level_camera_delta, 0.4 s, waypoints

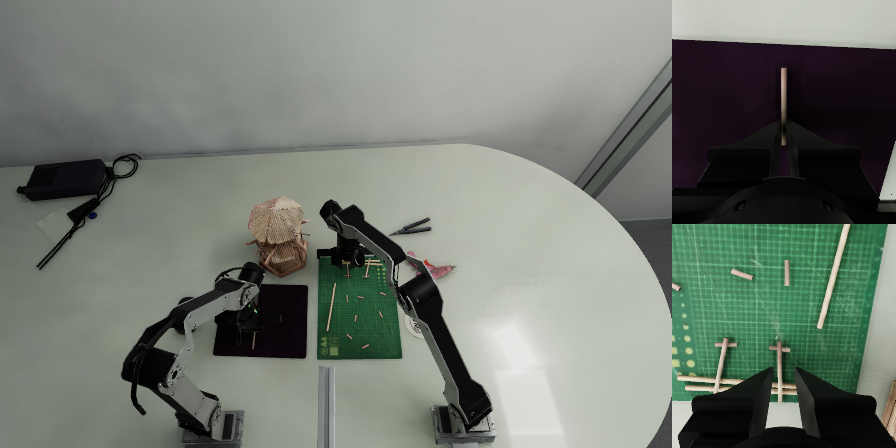R 9 979 515, -2 100 0, -100 -2 -5, 20. L -241 996 336, 1 100 0, -100 1 0, 3. Camera 1015, -2 83 56, 100 2 0

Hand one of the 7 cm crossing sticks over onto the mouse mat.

R502505503499500498499 L500500500500500500497
